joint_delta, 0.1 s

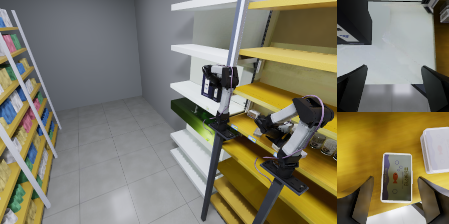R joints 68 84 32 -29 61 77, 201 -82 45, 84 -25 -49, -27 -96 4, 72. L joints 76 89 80 -64 55 66, 190 504 220, 83 -2 -55, 0 -100 4, 87. Camera -804 -465 719, 39 78 -49, 89 -45 0

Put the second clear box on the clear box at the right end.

R517533472572564528501
